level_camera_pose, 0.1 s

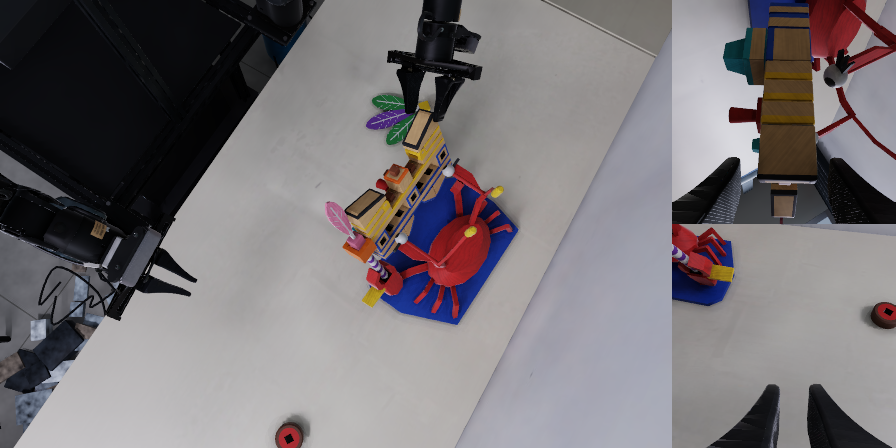R -232 737 66, 72 60 -34, -41 -3 -91, 15. L 147 735 353, -7 63 -77, 72 -50 -48, 51. Camera 964, 0 98 21, 100 0 0
R442684266572560466459497409015 L537684338493563423572450452051

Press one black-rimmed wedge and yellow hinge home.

R442684266572560466459498409016 L537686335493562422572449452052
